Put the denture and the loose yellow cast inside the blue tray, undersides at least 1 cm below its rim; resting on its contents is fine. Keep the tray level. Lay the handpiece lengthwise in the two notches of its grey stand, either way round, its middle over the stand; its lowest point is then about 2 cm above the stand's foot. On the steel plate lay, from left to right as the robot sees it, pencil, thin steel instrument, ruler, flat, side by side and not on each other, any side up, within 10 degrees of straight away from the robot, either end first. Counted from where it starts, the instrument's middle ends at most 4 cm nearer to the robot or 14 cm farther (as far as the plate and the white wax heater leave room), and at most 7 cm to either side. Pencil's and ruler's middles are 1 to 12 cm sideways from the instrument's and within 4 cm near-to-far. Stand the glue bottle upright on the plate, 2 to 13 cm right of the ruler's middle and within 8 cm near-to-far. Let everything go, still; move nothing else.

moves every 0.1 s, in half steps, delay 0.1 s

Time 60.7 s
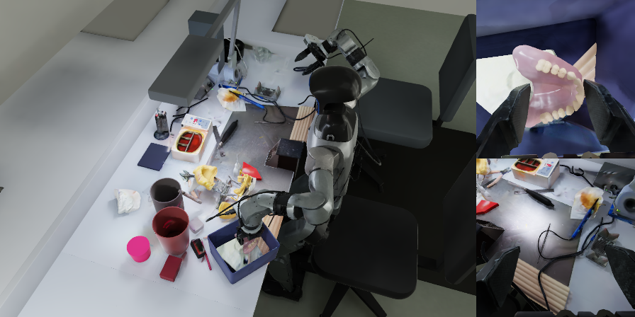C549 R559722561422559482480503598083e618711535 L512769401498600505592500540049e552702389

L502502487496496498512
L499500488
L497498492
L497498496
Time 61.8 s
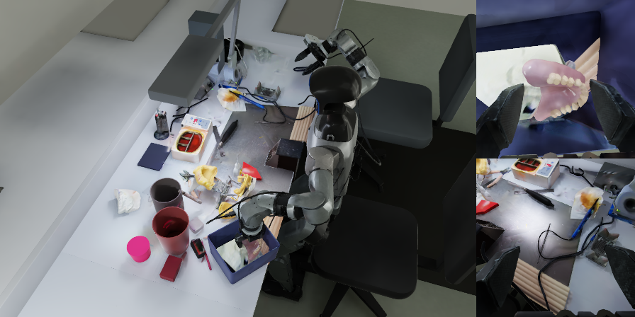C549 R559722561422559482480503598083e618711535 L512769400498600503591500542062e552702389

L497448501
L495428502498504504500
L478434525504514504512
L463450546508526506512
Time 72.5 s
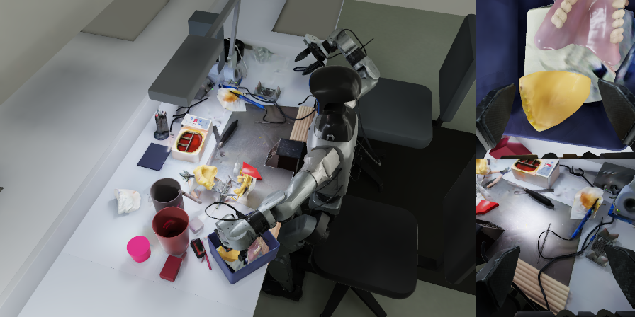C549 R559722561422559482480503598083e618711535 L500768393505599514565507424078e530713398

hold
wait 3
R484524492508496506491 L500488500
R468548484516490513491 L500476500
R473544482513490509495 L498478504
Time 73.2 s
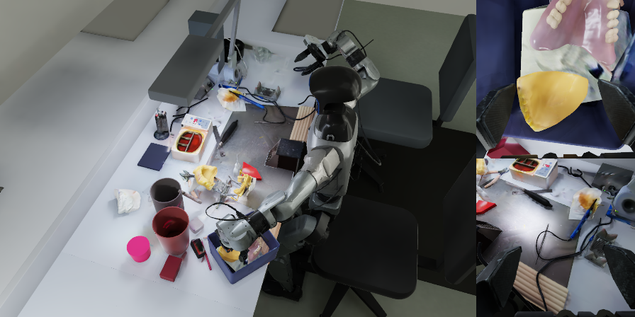C549 R558724561420558483480500598077e618712535 L500767392506599513565506424078e531713398

R469548478514488507487 L497468505
R464556478518488509487e506530487 L497456505
R455568473522484513492e504544484 L494442508501500503500
R469546478516486508500 L496462509
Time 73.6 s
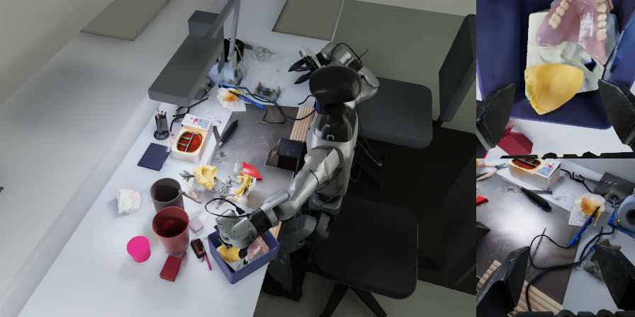C549 R552733558417554484475490596063e619720533 L500761392506599513565506424078e532710397

R466546478517488506489 L490478515497502505480
R460552478520486505489 L485488521494504508480
R451564473523484507493 L480486526490506511489
R464548478518488505500 L484492523492504507500
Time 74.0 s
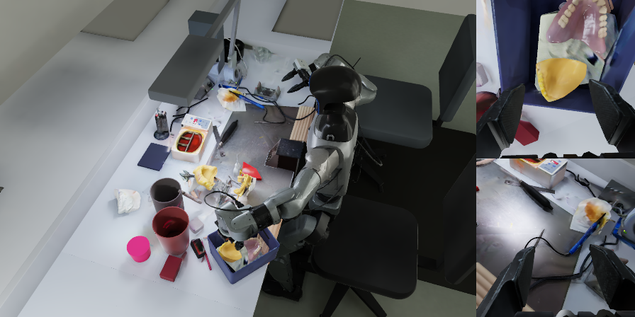C549 R546742555416551484469478593052e618726532 L498756394503599510564506423060e535706396

R461548476519488498493 L481490524494504508482
R452550476521486495493 L477488529493506510482
R442558473524484492500 L472486533493506514489
R460544478517488493500 L478490525495504511500
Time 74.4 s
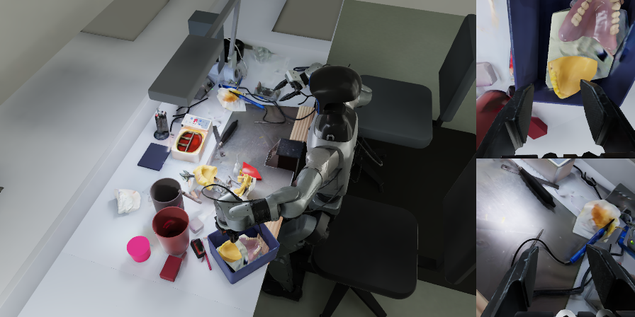C549 R538750553417553485463468587045e615729533 L496755398499600505561504421042e536704395

R458544481518490487500 L476490535492506512482
R449544481522490479500 L469488549491508513482
R446544482522490478500 L467486553490510515490
R455544482519494476500 L469494565490510511492
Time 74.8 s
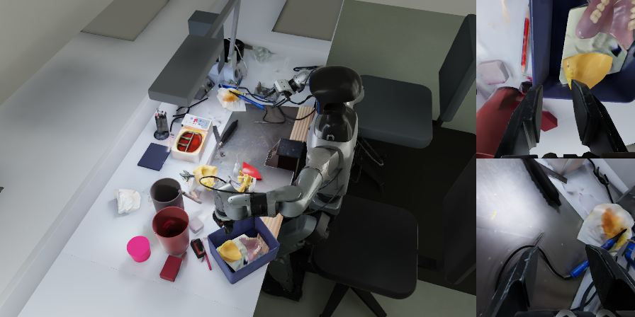C549 R529757550422561487455461580045e608730537 L492754403494600499559503419024e536703395

R460540482519496476500 L472502578490512506493
R457536483520494474500 L473506589490512502500
R475528487513496482500 L478500561494508504500
R471530486516496477500 L485520539486512497500
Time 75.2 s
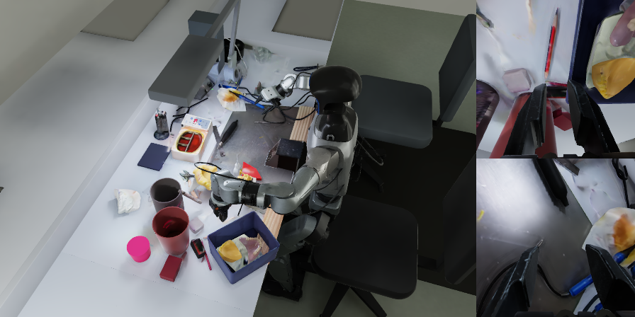C549 R521763547431572491447459574045e597729542 L489756414493600493554498416018e531704399

R459530484523496471500 L487544527478518491500
R449526477531496464500 L489560513471524486500
R462536477534498459500 L490558488471520487500e462516544
R471534474534498459500 L492532485483512494500e480504526
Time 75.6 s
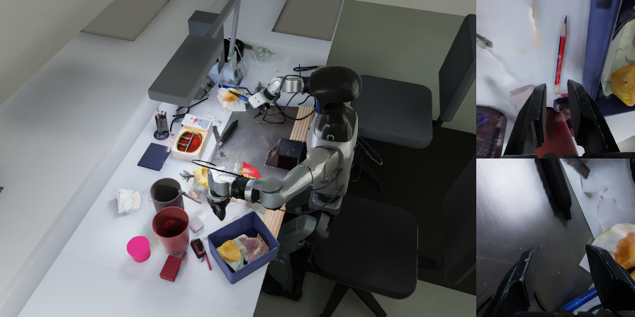C549 R512766543442582499439458567045e583727544 L488765418499598480545482412018e525707405

R470526476536498460500 L495512493492506498500
R471516477538500461500 L495498502
R473510478539500463500 L493492510
R475502478540500464500 L492492512503504504500
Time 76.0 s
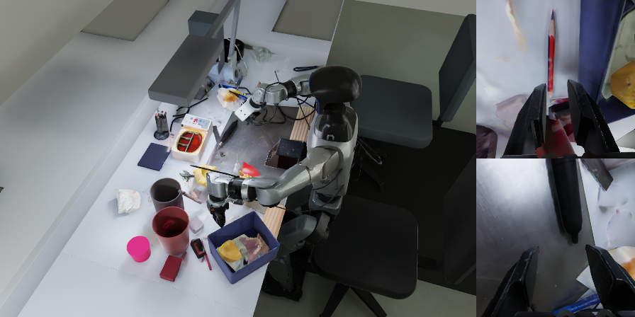C549 R505769536462591514427461557045e563724540 L488769415502596474542475412018e523707407

R475496478539500466500 L490492511503504504500
R482494491529500479500 L493494510
R487492496526500484500 L495494506
R481486493525500486500 L497496505
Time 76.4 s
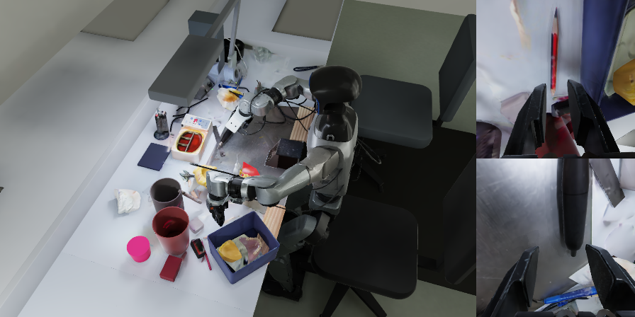C549 R502770532479593530420466549045e548720531 L487768416500597474541476412018e523707407

R471482481524496488500
R479484494521500490500 Le498488504
R482482500517498493500 Le498488504
R481480497516498495500 L504504497
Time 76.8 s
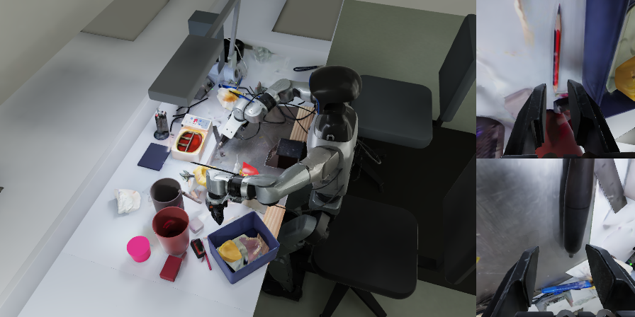C549 R500770529488591539416469545045e542718524 L486767417499597475540477411018e522706408

R480480495513496496500 L505506498
R481482493513498496500
R482482495513498497500
R480480495513496497500
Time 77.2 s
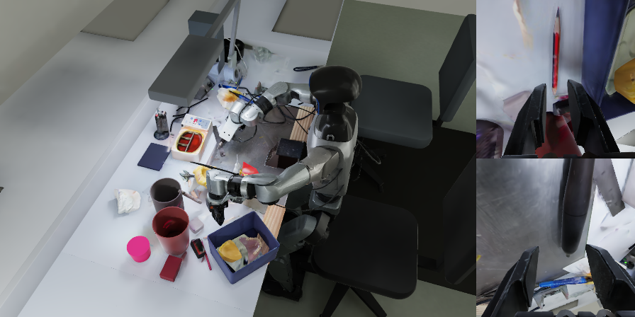C549 R499769528492589544414471543045e540717519 L487768416500597474540477411018e522706408

R483480498512496499500
R485480499511498501500
R487482503507498504500
R486480502506498505500
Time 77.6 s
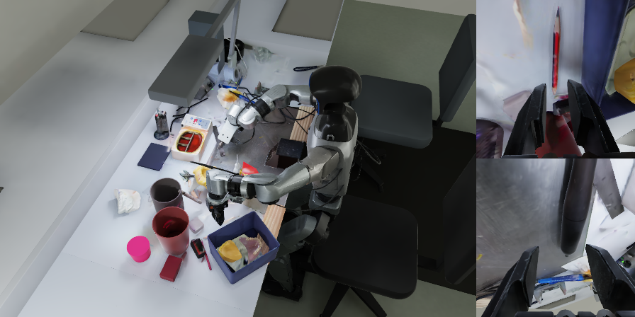C549 R498769527495588547413473542045e538717515 L487768416500597475540477412018e522706408

R486480502504498504500
R486480502504498504500
R490486502
R495494502
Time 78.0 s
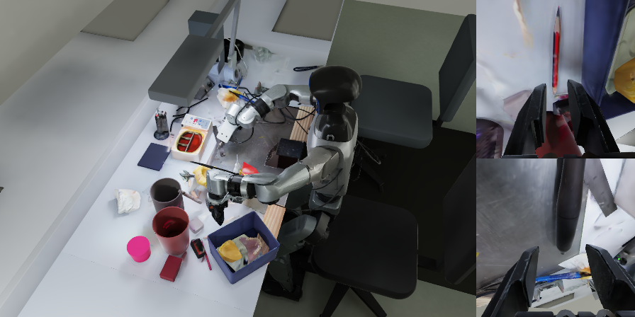C549 R497768527494587548414471541045e538717515 L487768416500597475540477412018e522706408

R497496501
R497496501
hold
hold
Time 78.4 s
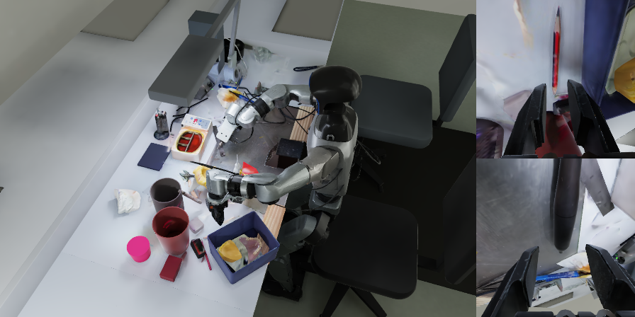C549 R496767527493587549414470541045e538717514 L487768416500597475540477412018e522706408

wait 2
R491524504502498501500
R480546508
R479556510
R481550515
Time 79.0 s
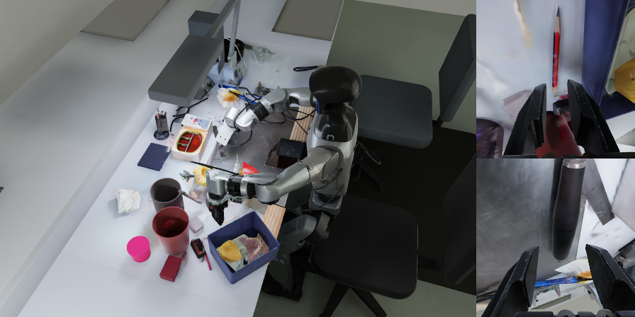C549 R494772527492586550413470539045e538720511 L487768416500597475540477412018e522706408

R490534515
R497524510
R503512513
R504510504
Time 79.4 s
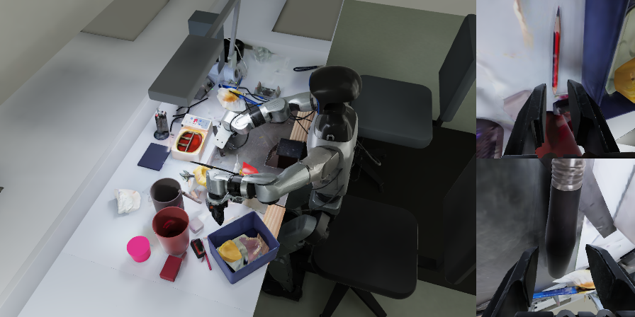C549 R491776528491586550414468539045e537723504 L487768416500597475540477412018e522706408

R505510503
R506510501
R506512501
R506510501501500498460
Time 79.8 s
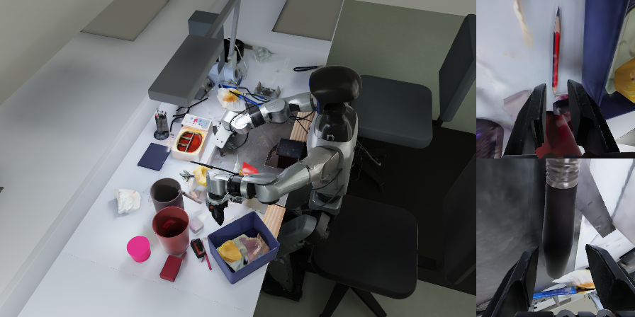C549 R491776529491586550414468539044e537724504 L487768416500597475540477412018e522706408

R506510501501500498460
R504506500500500500470
R504504502500500500475
R504504500500500500475
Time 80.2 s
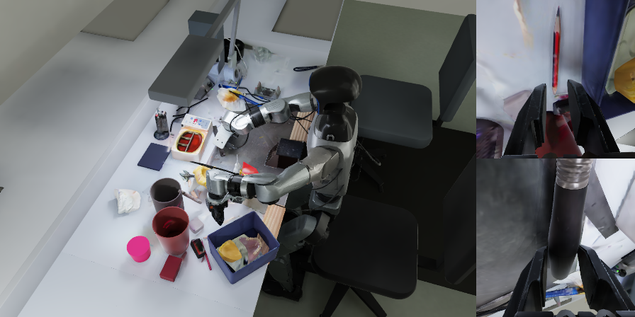C549 R492777529491586550414468540026e538724504 L487768416500597475540477412018e522706408

R504504502501502498475
R507488499
R511472501
R512456495
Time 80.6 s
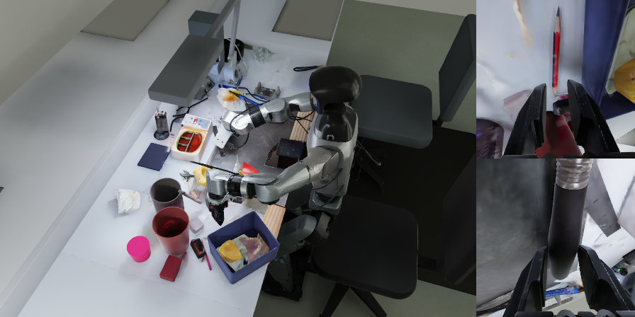C549 R493777529493586550414470541026e538723505 L487768416500597475540477412018e522706408

R504440491
R499432493503498508490
R501436494501498507490
R497456492501498507490
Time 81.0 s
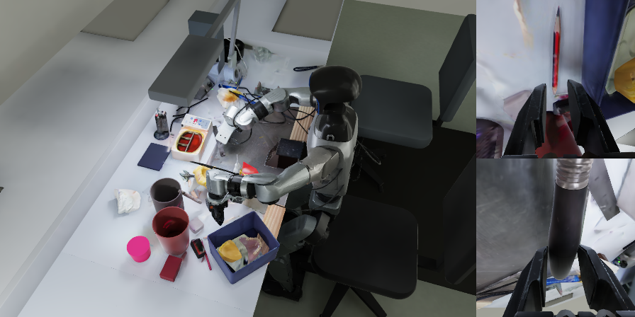C549 R495771529494587550413471541026e538719513 L487768416500597475540477412018e522706408

R494472495501500507490
R491482496501500507490
R487480498501500507490
R487482500501500507490
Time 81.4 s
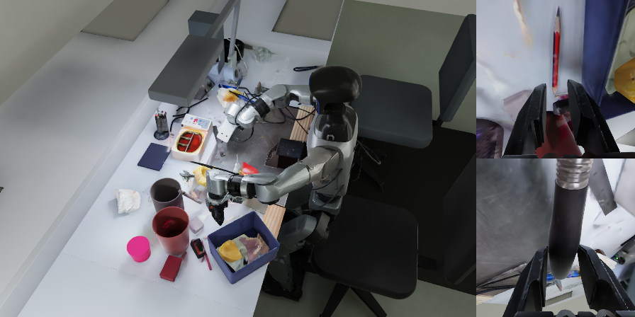C549 R497768528494587549413472540026e538717515 L487768416500597475540477412018e522706408

R488480501501500507490
R491484500
R494490499
R496496498
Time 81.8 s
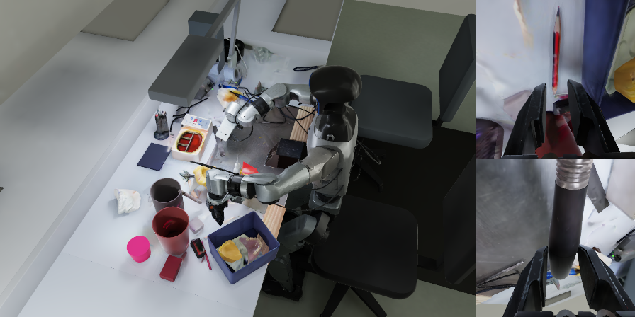C549 R495766528492586550413469539026e538716515 L487768416500597475540477412018e522706408

hold
hold
hold
R510498521503488499490
R520496541504476497490
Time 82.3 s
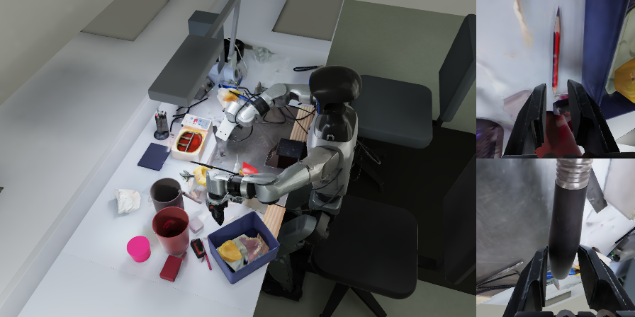C549 R495765528491586550413469539026e539715517 L487768416500597475540477412018e522706408

R530498560505462498490
R535504556504454496490
R533502555504448496490
R530500551504448496490
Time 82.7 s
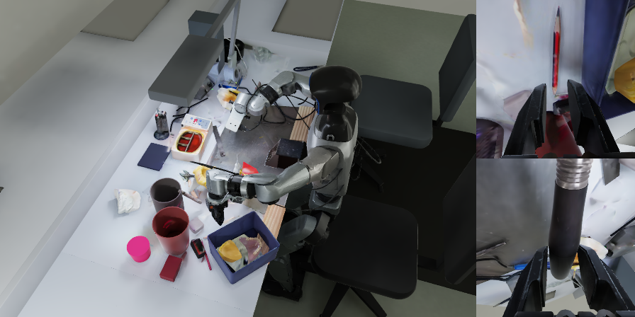C549 R501764541483584551408468522026e547713531 L487768416500597475540477412018e522706408

R530500551502448496490
R529502548502448496490
R529500548502448496490
R529500546503446495490
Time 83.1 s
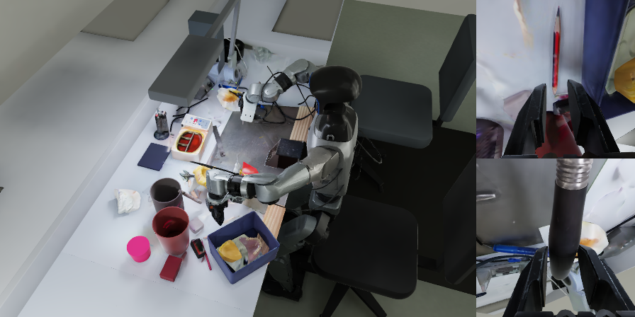C549 R506763552473583549405470499026e559709541 L487768416500597475540477411018e522706408

R529500544501448494490
R529504544502450492490
R533506546503452490490
R538506548504454488490
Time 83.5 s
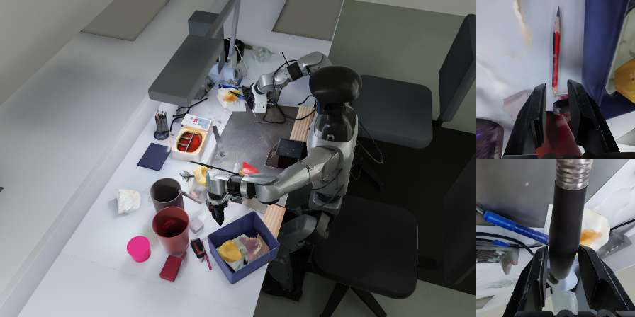C549 R511762562461582541409472469026e572704546 L487768416500597475540477411018e522706408

R540506549504456487490
R543506548505456485490
R545508549505458485490
R546506550505460485490
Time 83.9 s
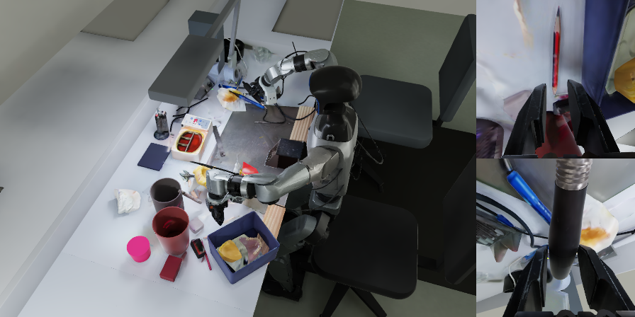C549 R517761571455583532422480441026e577702546 L487768416500597475540477412018e522706408

R546504552505460485490
R546504552506460483490
R548506551506462483490
R550506552508462484490
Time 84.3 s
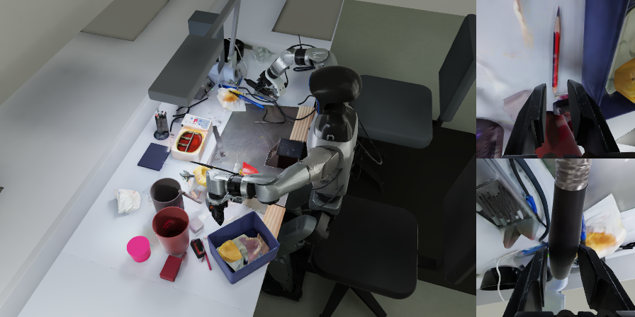C549 R523761579453585523440488421026e577702546 L487768416500597475540477412018e522706408

R551506555508462484490
R551506555510462485490
R538506539508476488490
R531518531506486492490
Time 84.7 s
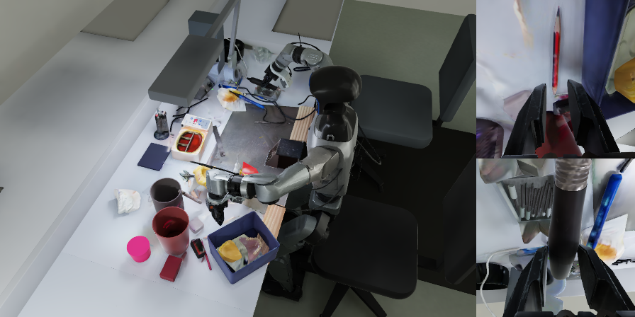C549 R528761587455588515460495408026e573704546 L487768416500597475540477412018e522706408

R526532520502492492490
R522538518503494495490
R520520519
R515518514
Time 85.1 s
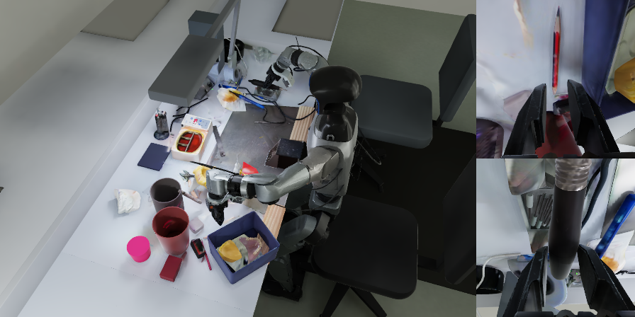C549 R530766589457589513467498406026e570708546 L487768416500597475540477411018e522706408

R511520510
R513522509
R513516509
R512514508
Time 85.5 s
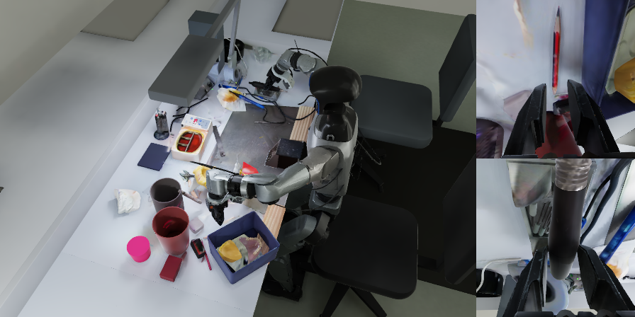C549 R531769590457589514468499405026e569710545 L487768416500597475540477411018e522706408

R512514508
R513518506
R513520504
R513518502
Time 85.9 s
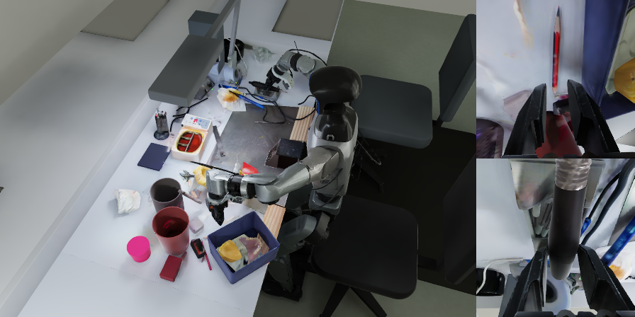C549 R531770591456589515468500405026e569712545 L487768416500597475540477411018e522706408

R513514500
R513510500496502498514
R513510500496502498512
R513510502497504496511
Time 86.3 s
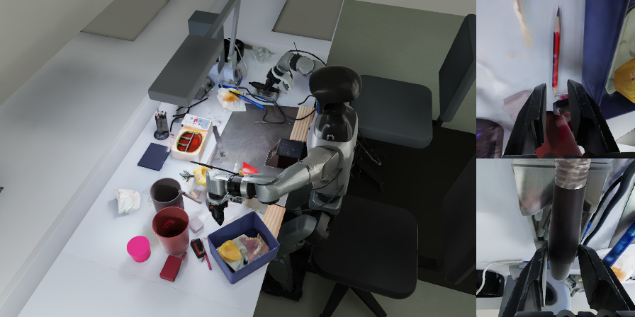C549 R530770590456589514468499405032e569712545 L487768416500597475540477411018e522706408

R516510504
R516508504
R512504504
R508502502
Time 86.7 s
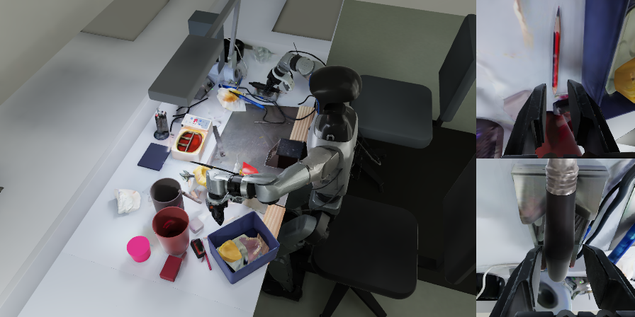C549 R531771590457589514467499406038e569713545 L487768416500597475540477411018e522706408

R504502502
hold
hold
hold
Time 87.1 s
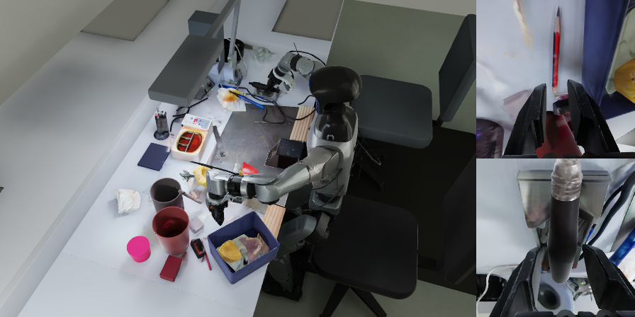C549 R532771591458589515466499406038e569713545 L487768416500597475540477411018e522706408

hold
R506484496
R514468494
R519446476498496499500
R516440454496492496500
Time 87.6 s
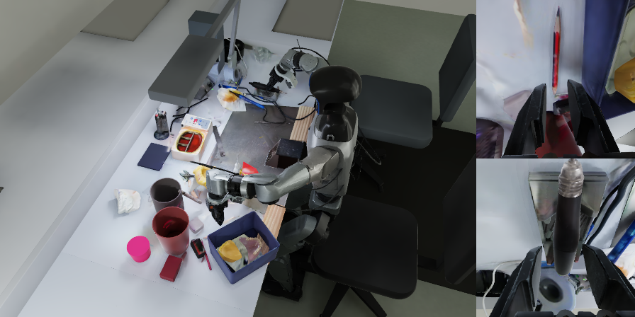C549 R534769591458589516465500406038e571710546 L487768416500597475540477411018e522706408

R498462432495486488487
R480492416493480483487
R465510409491478482492
R472502435495484488500
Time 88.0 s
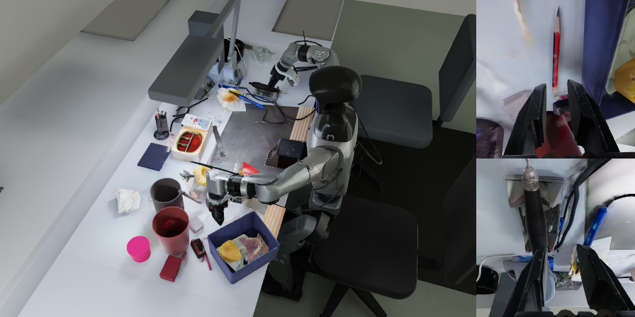C549 R534761580463592510472499404026e578700546 L487768416500597475540477411018e522706408

R472504435497486487493
R468504426496482487493
R462506411494480486500
R470502431496484491500
